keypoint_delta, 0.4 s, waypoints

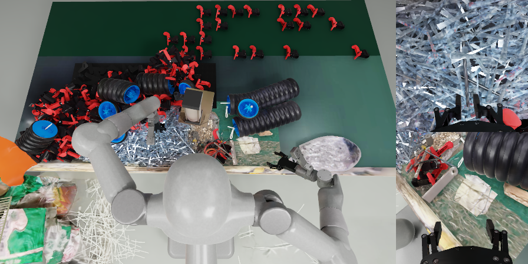R 388 1150 210, -68 56 48, 65 15 74, 71. L -249 1202 387, 0 99 -15, -100 0 1, 19. Camera 1281, -1 95 30, 100 1 0

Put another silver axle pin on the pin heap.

R500500500500500500500500500 L499454502493500502510499502
